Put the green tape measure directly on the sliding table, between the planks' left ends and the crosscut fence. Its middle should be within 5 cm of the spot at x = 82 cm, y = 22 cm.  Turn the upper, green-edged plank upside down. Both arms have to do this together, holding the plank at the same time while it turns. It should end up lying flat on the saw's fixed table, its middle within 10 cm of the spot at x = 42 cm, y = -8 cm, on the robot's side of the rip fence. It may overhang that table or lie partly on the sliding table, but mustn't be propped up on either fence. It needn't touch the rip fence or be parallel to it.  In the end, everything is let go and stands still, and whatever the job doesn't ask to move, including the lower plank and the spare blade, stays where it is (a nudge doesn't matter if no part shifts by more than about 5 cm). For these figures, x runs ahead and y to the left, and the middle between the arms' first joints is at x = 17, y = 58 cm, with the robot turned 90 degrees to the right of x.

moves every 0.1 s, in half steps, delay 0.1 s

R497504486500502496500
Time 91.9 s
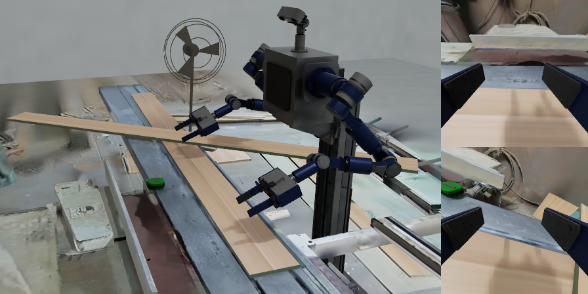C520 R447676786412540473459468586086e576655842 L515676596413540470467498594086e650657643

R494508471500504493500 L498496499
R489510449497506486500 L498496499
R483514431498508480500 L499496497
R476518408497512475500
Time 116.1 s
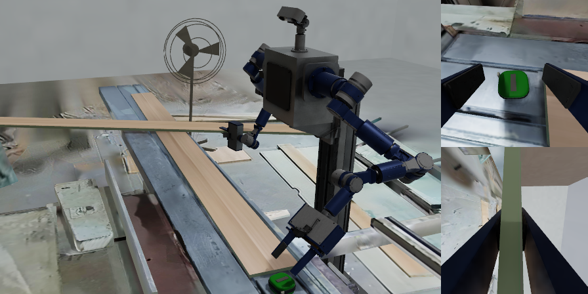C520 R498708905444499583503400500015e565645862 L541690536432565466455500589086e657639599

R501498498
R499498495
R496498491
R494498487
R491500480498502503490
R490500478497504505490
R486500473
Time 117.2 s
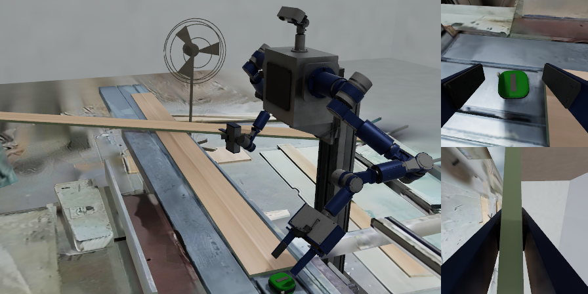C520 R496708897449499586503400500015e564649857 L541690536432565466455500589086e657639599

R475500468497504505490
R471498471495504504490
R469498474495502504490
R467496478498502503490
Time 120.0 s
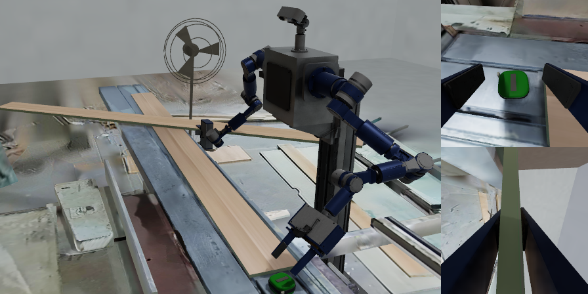C520 R463707913461500592504400502016e542655854 L541690536432565466455500589086e657639599

R483498532
R486500531
R486498531498498503490
R485498533
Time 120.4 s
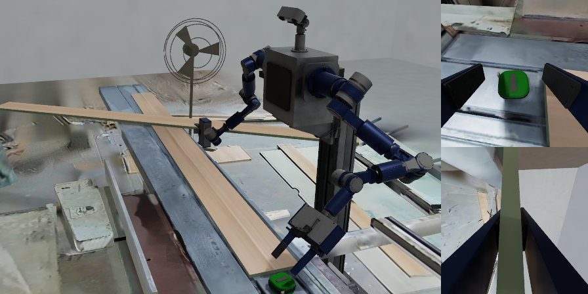C520 R460707920460500592504400502016e539654856 L541690536432565466455500589086e657639599

R485498533
R483498532
R483498532
R484498530500498504490
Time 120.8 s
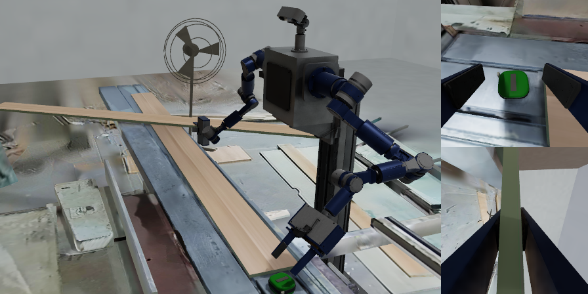C520 R458707927460500592503400502016e537653857 L541690536432565466455500589086e657639599

R486498531
R485500533
R483498532
R487498525
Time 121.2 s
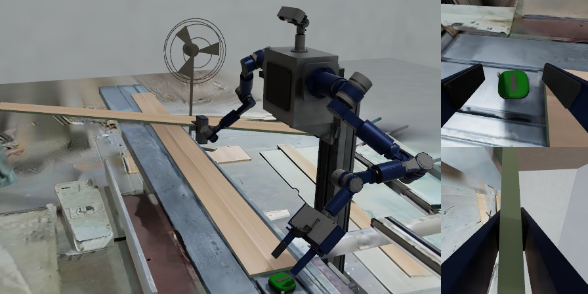C520 R455707934459500591504400501016e533652857 L541690536432565466455500589086e657639599

R488498521
R491498515
R495500509
R496500502
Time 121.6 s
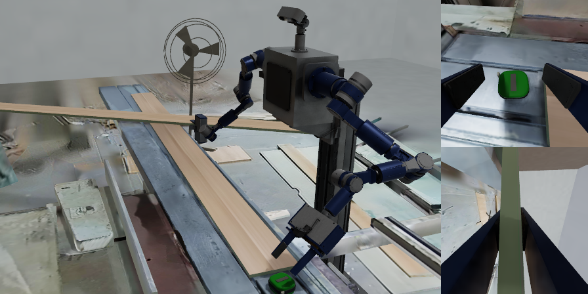C520 R453707938459500591504400501016e531652857 L541690536432565466455500589086e657639599

R496498500
hold
hold
R497500501497498505529
R497500501497498505529
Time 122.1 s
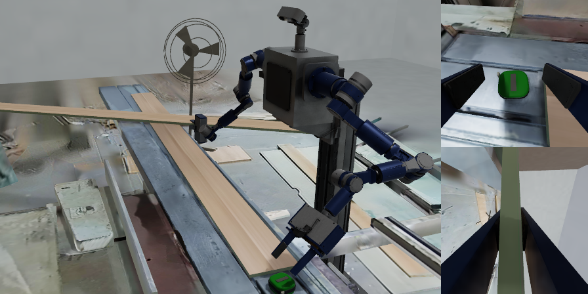C520 R453707939459500591507400502023e530652857 L541690536432565466455500589086e657639599

R497500501500500496514
hold
hold
hold
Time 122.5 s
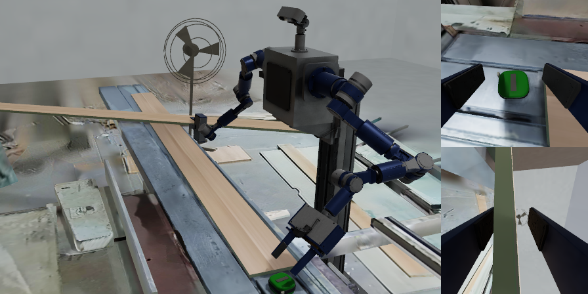C520 R453706939459500591508400503044e531652857 L541690536432565466455500589086e657639599

R507500485
R514502473502500497500
R525504454503500495500
R533506438501500494500
R543504433
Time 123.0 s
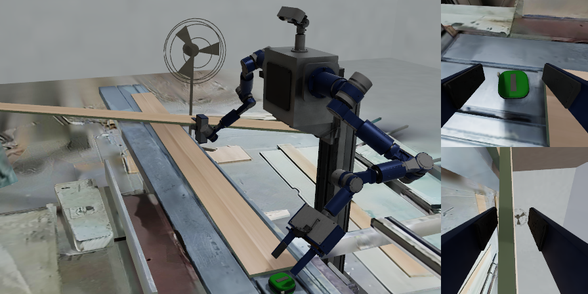C520 R456705931459499591506400501044e536652858 L541690536432565466455500589086e657639599

R550500429
R578486437494498510500
R600472443488498521500
R614466454485504528500
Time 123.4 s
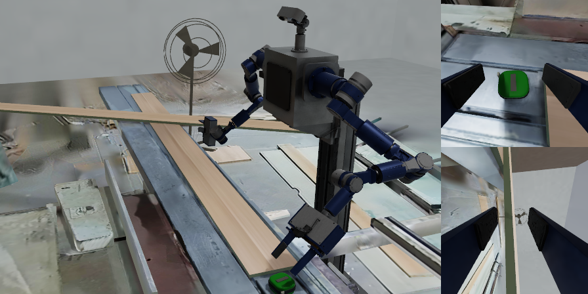C520 R470703916458500591511401505044e549651859 L541690536432565466455500589086e657639599

R616466463484510535500
R614466482484520537500
R610468499484530542500
R598472512485536540500
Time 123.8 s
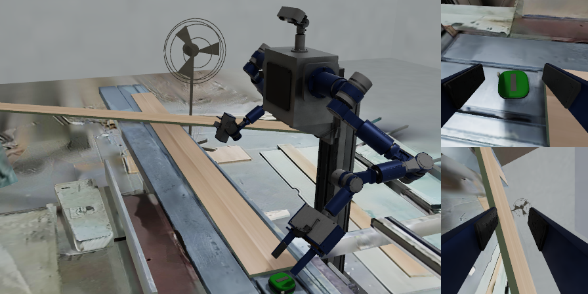C520 R494696911469500595540409513044e567648859 L541690536432565466455500589086e657639599

R590476521484538537500
R582478526483538539500
R580478527484540537500
R578482529484540537500
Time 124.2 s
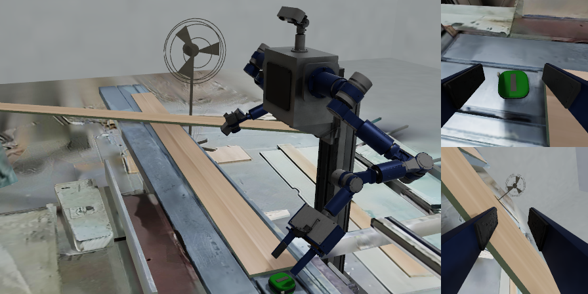C520 R513690916497507600568427507044e575648854 L541690536432565466455500589086e657639599

R577486530485538540500
R578494533488532539500
R577502535490530540500
R578514538492526540500
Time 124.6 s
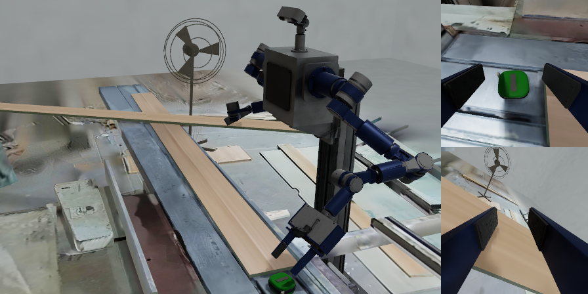C520 R531688923520519596587452491044e582648850 L541690536432565466455500589086e657639599

R576520541496522542500
R577528542497520540500
R574532544499520541500
R562528537498516534500
